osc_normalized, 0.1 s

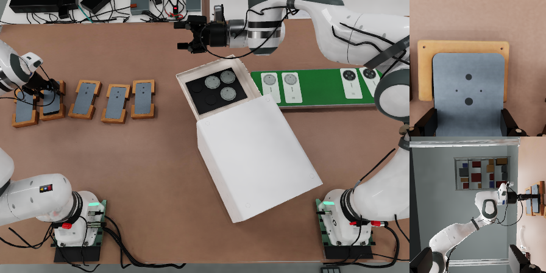R 524 110 400, -1 100 0, 0 0 -100, 89. L 518 748 41, 1 -3 -100, 20 -98 3, 73. Camera -76 3 1047, 35 2 -94, -1 -100 -2

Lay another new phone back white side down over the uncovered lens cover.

[0.000, 0.000, 0.000, 0.000, 0.000, 0.000, -1.00, 0.000, 0.000, 0.000, 0.000, 0.000, 0.000, -0.40]
